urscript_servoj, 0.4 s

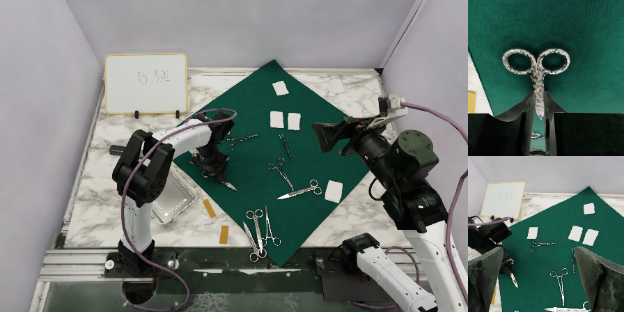R joints 19 38 56 -21 -5 16, 248 -193 363, 91 40 -6, 37 -88 -28, 88. L joints -34 113 78 -55 1 -85, 276 83 18, -3 0 -100, 79 -61 -2, 12. Camera -172 45 946, 49 -1 -87, -1 -100 1
servoj([0.3288, 0.6673, 0.9739, -0.3593, -0.0935, 0.2840]) # right
rq_move(0) # right
servoj([-0.5861, 1.9734, 1.3584, -0.9659, 0.0098, -1.4877]) # left
rq_move(219) # left

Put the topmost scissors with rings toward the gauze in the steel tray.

servoj([-0.5889, 1.8904, 1.5486, -1.2234, 0.0017, -1.4904]) # left
rq_move(255) # left
